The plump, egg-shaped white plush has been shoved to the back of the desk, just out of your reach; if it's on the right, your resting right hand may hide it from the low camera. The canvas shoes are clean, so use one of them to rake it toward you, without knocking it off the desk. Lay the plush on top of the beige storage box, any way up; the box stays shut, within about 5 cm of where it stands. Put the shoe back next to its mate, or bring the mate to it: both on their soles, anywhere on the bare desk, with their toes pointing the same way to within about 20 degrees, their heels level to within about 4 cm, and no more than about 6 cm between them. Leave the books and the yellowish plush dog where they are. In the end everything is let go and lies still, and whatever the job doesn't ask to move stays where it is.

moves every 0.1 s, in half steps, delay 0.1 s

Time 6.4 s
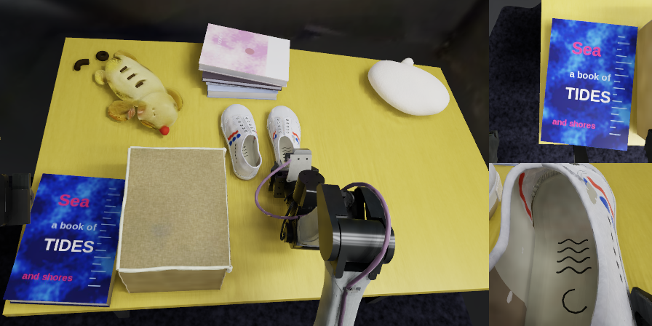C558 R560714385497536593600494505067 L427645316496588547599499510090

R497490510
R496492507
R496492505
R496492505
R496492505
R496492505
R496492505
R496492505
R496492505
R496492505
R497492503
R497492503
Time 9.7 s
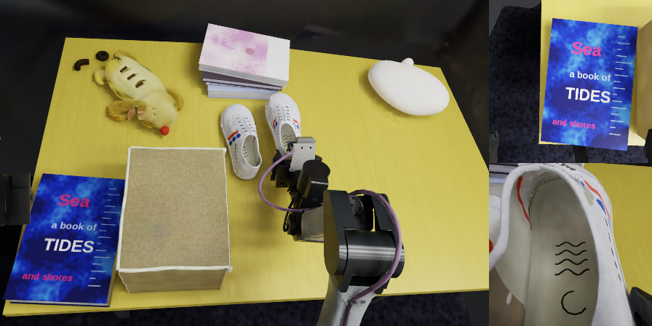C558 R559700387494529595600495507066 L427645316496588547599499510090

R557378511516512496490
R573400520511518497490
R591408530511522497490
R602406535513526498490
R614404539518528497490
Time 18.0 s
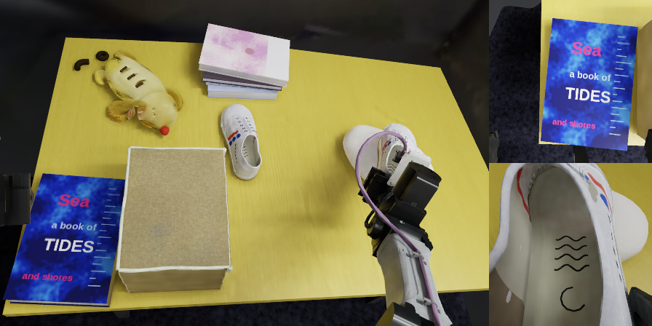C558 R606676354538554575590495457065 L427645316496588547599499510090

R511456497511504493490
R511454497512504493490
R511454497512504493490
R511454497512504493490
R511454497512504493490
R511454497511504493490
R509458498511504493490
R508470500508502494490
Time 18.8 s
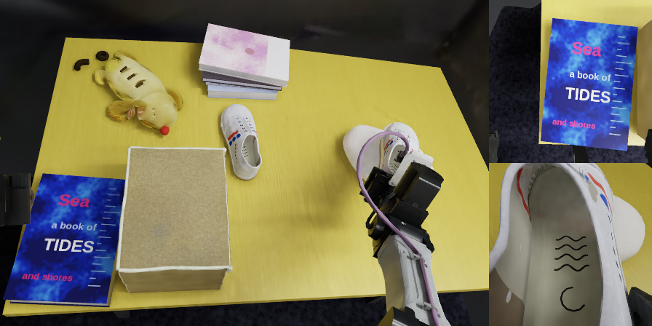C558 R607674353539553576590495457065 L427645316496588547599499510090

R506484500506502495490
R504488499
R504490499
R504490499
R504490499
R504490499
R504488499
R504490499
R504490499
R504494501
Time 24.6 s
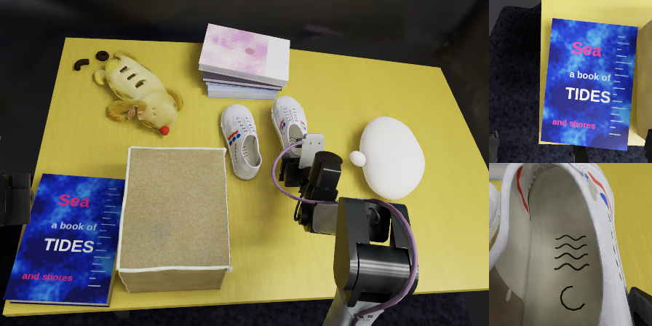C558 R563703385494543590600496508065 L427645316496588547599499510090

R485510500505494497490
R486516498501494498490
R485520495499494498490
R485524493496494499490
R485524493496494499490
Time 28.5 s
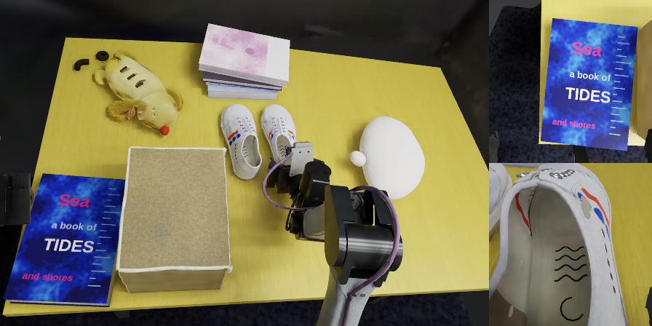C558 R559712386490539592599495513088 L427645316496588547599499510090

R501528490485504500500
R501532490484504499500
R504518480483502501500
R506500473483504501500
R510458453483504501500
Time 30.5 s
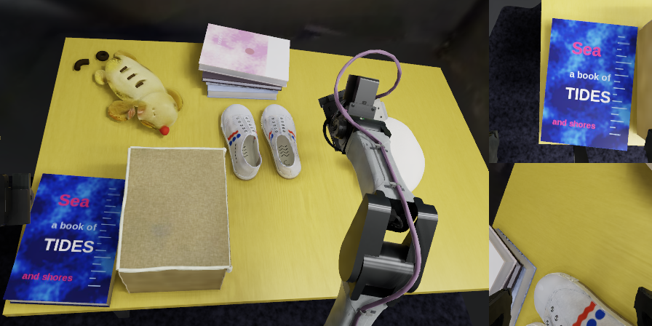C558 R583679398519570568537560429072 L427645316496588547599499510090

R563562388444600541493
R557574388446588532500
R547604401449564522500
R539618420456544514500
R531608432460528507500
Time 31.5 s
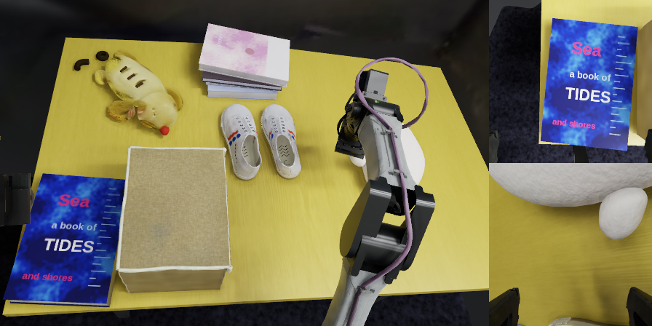C558 R594689392528586544478550416065 L427645316496588547599499510090

R515548442469510499500
R514550440469510499500
R514548440469510499500
R514548440469510499500
R514548440469508499500
R514548440469508499500
R515548438467508498500
R514548440469510499500
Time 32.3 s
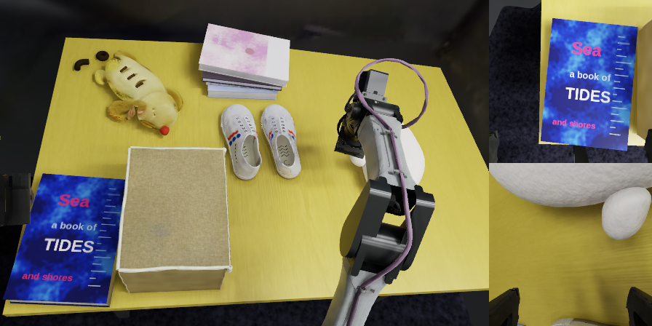C558 R594689393528585544478551417065 L427645316496588547599499510090

R515548438469510499500
R514548440469510499500
R515548438467508498500
R514546440469508499500
R514546440469508499500
R514546440469510499500
R514546440469510499500
R515546438469510499500
R515546438467508498500
R515546438467508498500
R514546440469508499500
R512546439469510499500
R514546440469510499500
R527570437463512499500
R541594435459512498500
R550614432457514497500
R552616432457514495500
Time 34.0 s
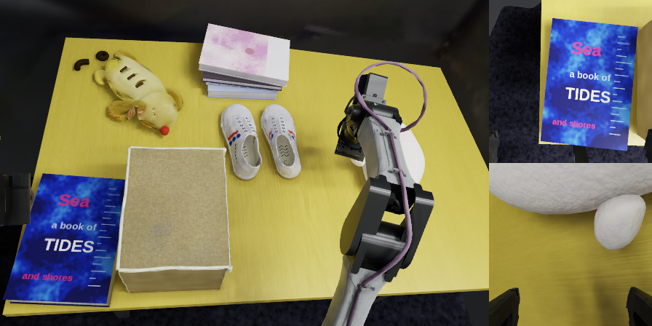C558 R596694392529587541476548415065 L427645316496588547599499510090

R543602436459512496500
R533596439461508497500
R525586439463506499500
R521574437463504499500
R517556436465504500500
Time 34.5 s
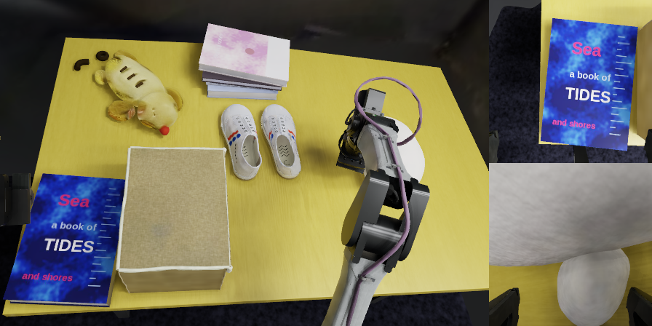C558 R602708391530589534473542413065 L427645316496588547599499510090

R511544436466502500500
R508536438468502501460
R508532440469504499460
R508532440468504501460
R508532440468504501467
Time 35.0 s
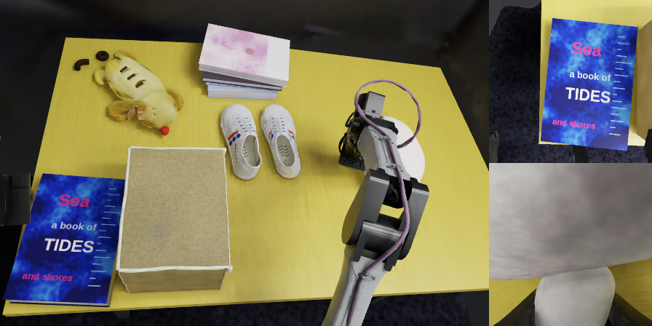C558 R603710390530590533473541413033 L427645316496588547599499510090

R508532440469504499468
R508532440469504499469
R508532440468504501469
R507530442471504500490
R506528445471504500490
R517488457478504496490
R524448468485504489490
R526422470485504489490
R526404470487506488490
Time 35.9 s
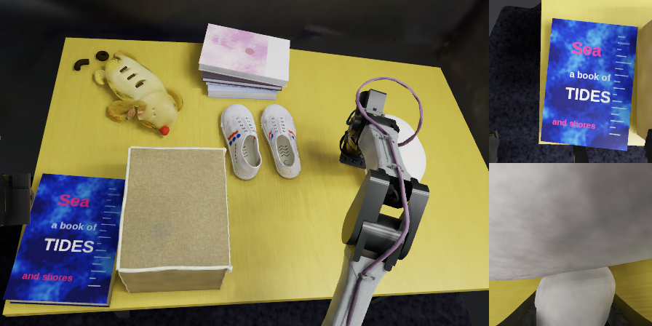C558 R603707391530589534474542413031 L427645316496588547599499510090

R523420459483506488490
R518446447478506491490
R517472438473506492490
R517480438473506492490
R517484444476506491490
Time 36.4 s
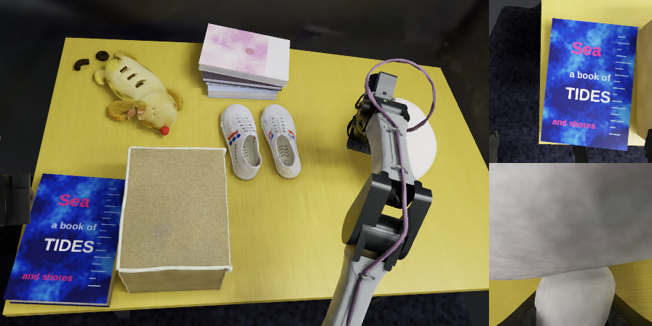C558 R604696394531588537474545414031 L427645316496588547599499510090

R518484447478506491490
R519484451480506492490
R521484452480506490490
R521484452480506490490
R521484452480506490490
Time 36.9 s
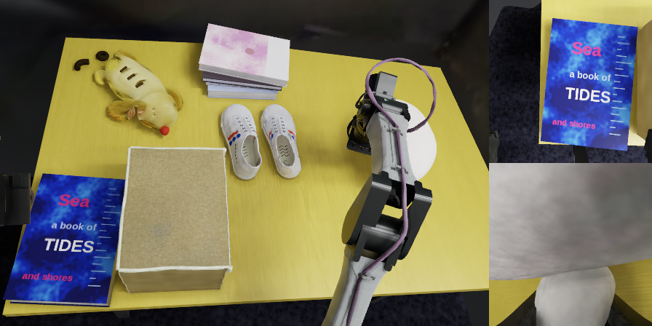C558 R603696393531588535474543414031 L427645316496588547599499510090

R521484452480506490490
R516468434474502488490
R511450416469500486490
R491414386465490485490
R474376365465480485490
R455354353471472487490
R435354355476464491490
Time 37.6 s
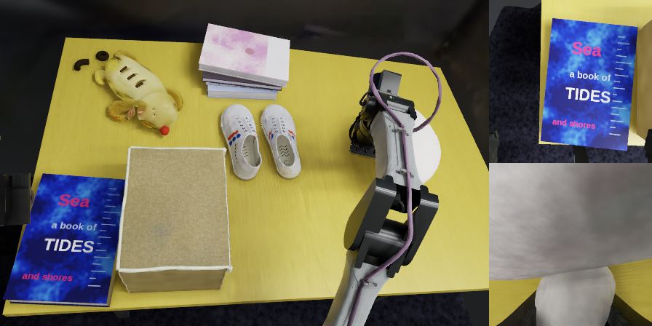C558 R601688385530590531480538409031 L427645316496588547599499510090

R421382353475458494490
R416410351471456498490
R418434342470456501490
R420440338470456501490
R422446330475454501490
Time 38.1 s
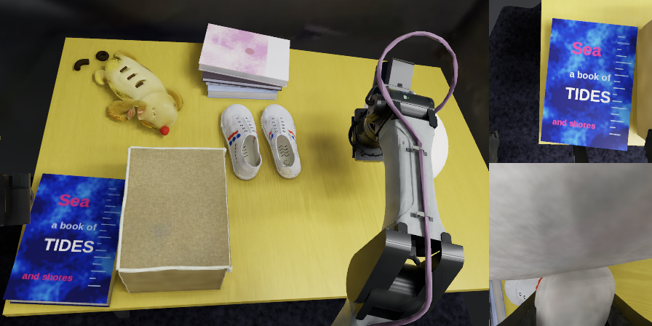C558 R586664366522590538504538408031 L427645316496588547599499510090

R423448328477454499490
R418460329477450499490
R416470337477446499490
R407486353477440499490
R399500365477436499490
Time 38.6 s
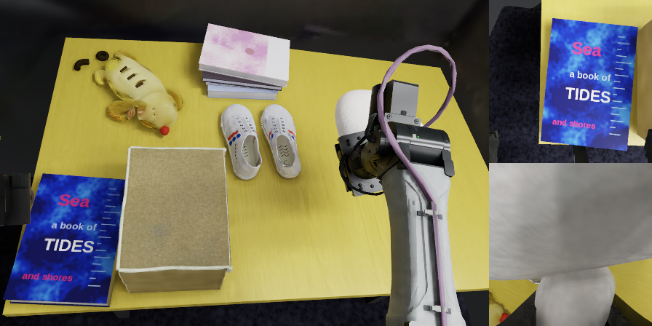C558 R569652343508590543532539414031 L427645316496588547599499510090

R387508382479428500490
R382510393480424498490
R375510402482418497490
R370510406485414495490
R371510400487412496490
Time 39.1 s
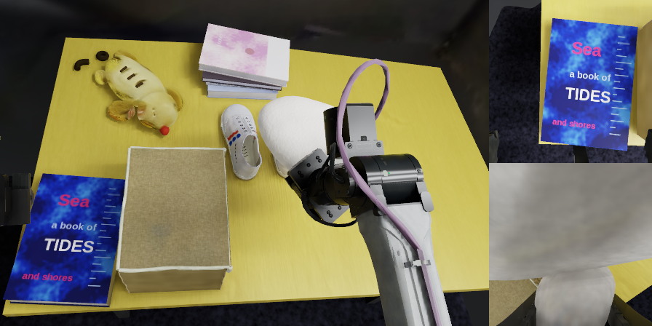C558 R542650330484590541569540439031 L427645316496588547599499510090

R375510395487412496490
R392510388489416495490
R403512387491420495490
R430522399492434493490
R450528416492446493490
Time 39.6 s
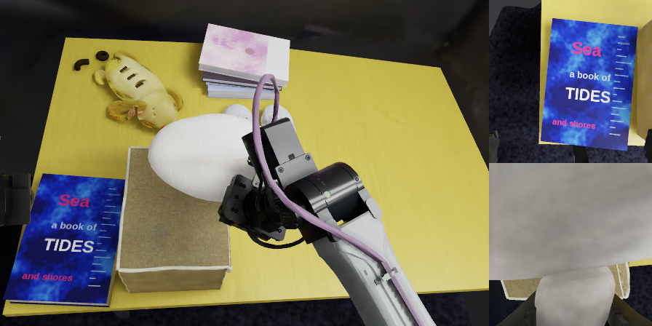C558 R513651315463589526590541487031 L427645316496588547599499510090

R474538448494464494490
R486544471495478494490
R495550490497488495490
R496552499497494495490
R499540498497496495490
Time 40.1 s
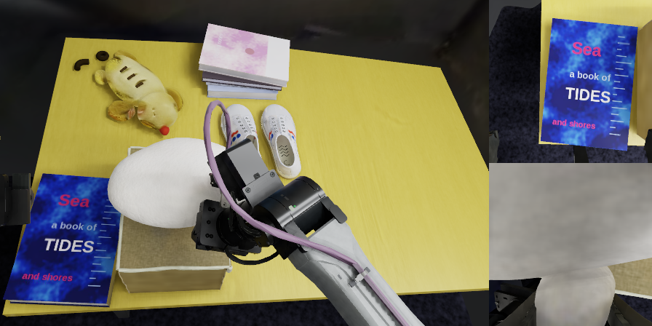C558 R505659310459590517591541504031 L427645316496588547599499510090

R501528496497498495490
R507518492496498493540
R512514487494498492540
R516514482492498491532
R523520473488498486500
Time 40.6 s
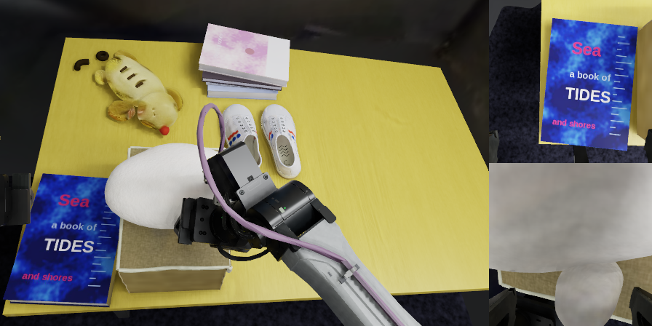C558 R502661313455587521589544507069 L427645316496588547599499510090

R528524469484498485500
R529524465484500485500
R529526465482500484500
R526528470484500485500
R523530473486500485500
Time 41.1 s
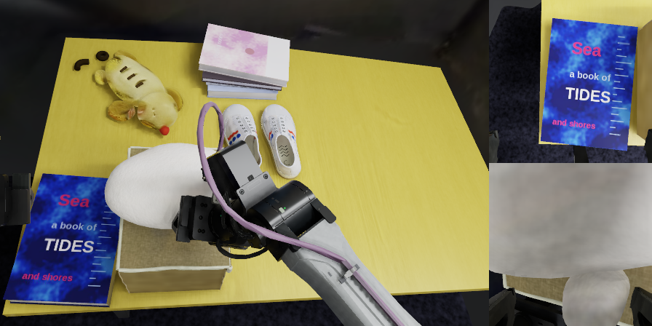C558 R501660314454586522589545508069 L427645316496588547599499510090

R538490465486500485500
R555450458484500485500
R569416450482500484500
R578404444481500482500
R577448438473500477500
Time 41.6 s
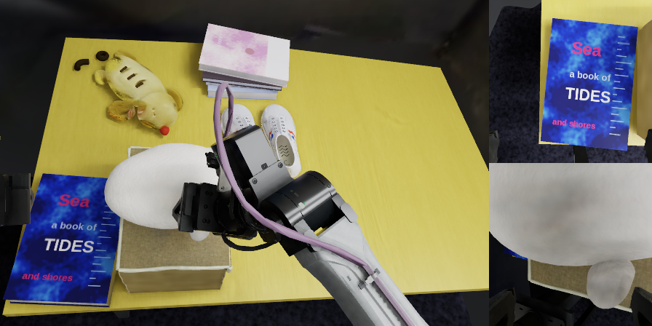C558 R502646315450582527587549511069 L427645316496588547599499510090

R570488434468500474500
R559524436464500473500
R550534444468500476500
R542534452471500479500
R541530456475500480500
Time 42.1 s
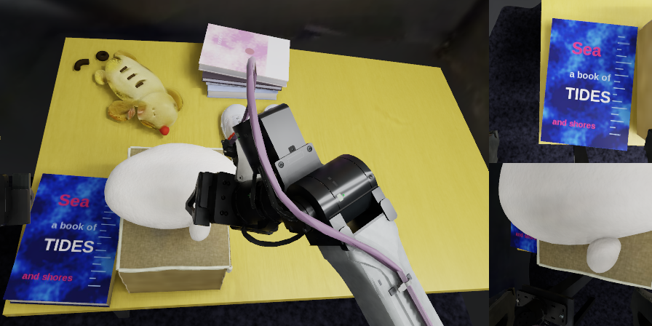C558 R507637312452584526588547511069 L427645316496588547599499510090

R537528459476500482500
R535526460476502482500
R534526462478502483500
R534526462478502483500
R534526462478502483500
R534526462478502483500
R534526462478502483500
R534526462478502483500
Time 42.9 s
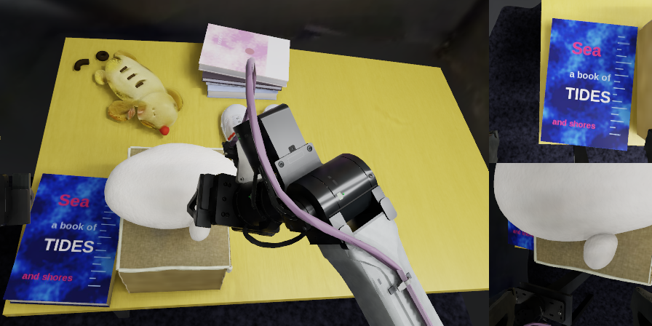C558 R507638312453585524588546510069 L427645316496588547599499510090

R532524464480502483500
R529522467481502486500
R526518470485500487500
R523516473486500490500
R522514475486500490500
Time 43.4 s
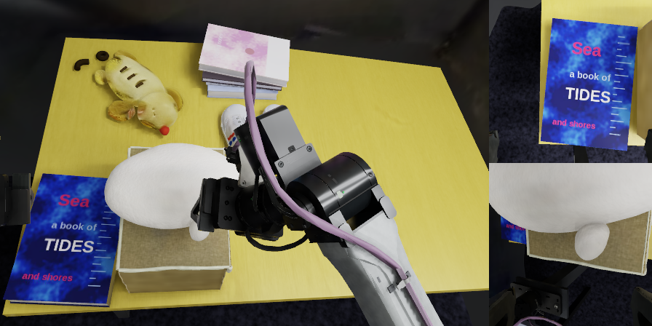C558 R509639310455587521589544508069 L427645316496588547599499510090

R520514477486500490500
R520514477488500490500
R518514474488500490500
R518514474488500490500
R518514474488500490500
R518514474488500490500
R518514474488500490500
R520514475488500490500
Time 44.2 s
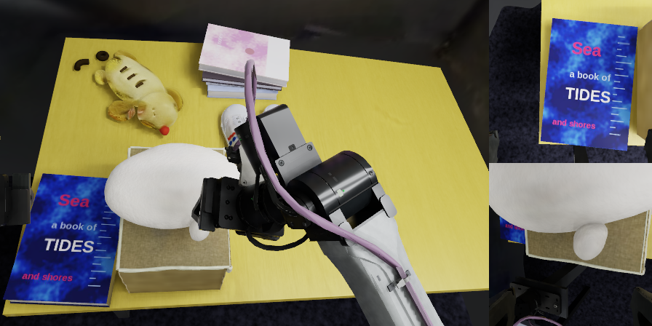C558 R509639310456587521590544508069 L427645316496588547599499510090

R519514479488500490500
R515510484492500493500
R510508486494500494500
R510506488495500494500
R510506488495500494500
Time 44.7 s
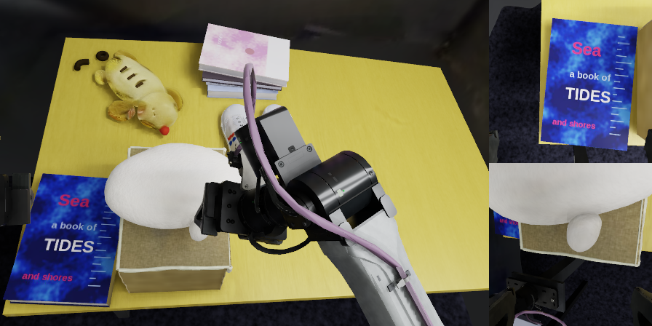C558 R511640308458589518591542507069 L427645316496588547599499510090

R510506488495500496500
R509506490495500496500
R510506488495500496500
R510506488495500494500
R510506488495500494500
R510506488495500494500
R509506490495500496500
R509506490495500496500
R507504492
R507504492
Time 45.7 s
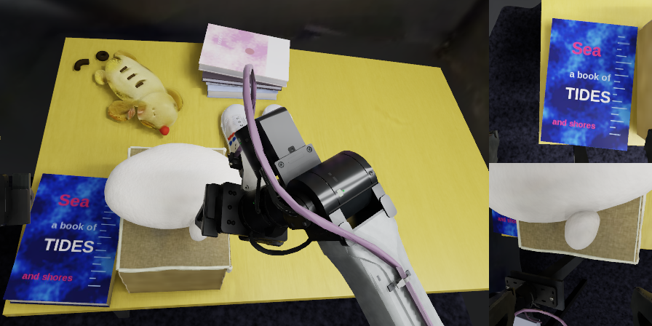C558 R511640308458589517591541506069 L427645316496588547599499510090

done
